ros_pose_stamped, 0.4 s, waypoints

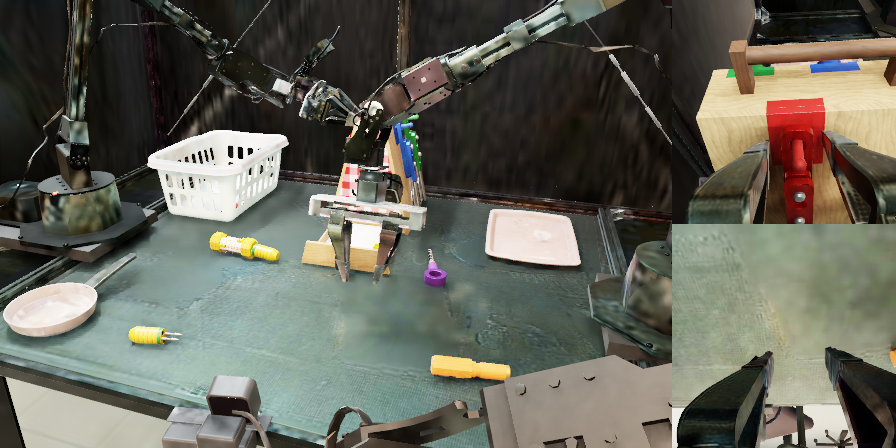R -96 -72 77, -26 0 -97, 1 -100 0, 35. L 311 58 186, 7 -95 -30, -100 -7 -1, 35. Camera -727 -251 432, 87 29 -40, 32 -95 0
right_pose: {position: {x: -0.0962, y: -0.0720, z: 0.0766}, orientation: {x: -0.991, y: -0.004, z: 0.130, w: 0.002}}
right_gripper: {position: 0.0351}
left_pose: {position: {x: 0.3113, y: 0.0577, z: 0.1858}, orientation: {x: 0.587, y: -0.553, z: 0.435, w: 0.400}}
left_gripper: {position: 0.0350}

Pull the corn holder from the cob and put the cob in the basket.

right_pose: {position: {x: -0.0965, y: -0.0719, z: 0.0759}, orientation: {x: -0.991, y: -0.008, z: 0.132, w: 0.002}}
right_gripper: {position: 0.0362}
left_pose: {position: {x: 0.2953, y: 0.1051, z: 0.1958}, orientation: {x: 0.588, y: -0.552, z: 0.436, w: 0.399}}
left_gripper: {position: 0.0430}
